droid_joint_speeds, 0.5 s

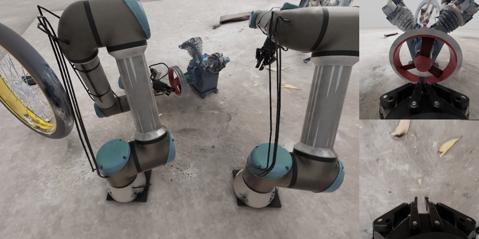R joints -96 -126 -70 -84 104 -128, 665 -392 134, -15 25 -96, -86 -51 0, 25. L joints -67 -116 -139 5 37 -115, 541 100 66, 51 -66 -56, -79 -61 0, 0. Camera -334 -3 754, 68 6 -73, 5 -100 -3

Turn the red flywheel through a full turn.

[0.00, 0.00, 0.00, 0.00, 0.00, 0.00, 0.71, -0.07, 0.00, -0.05, 0.18, 0.02, -0.13, 0.99]
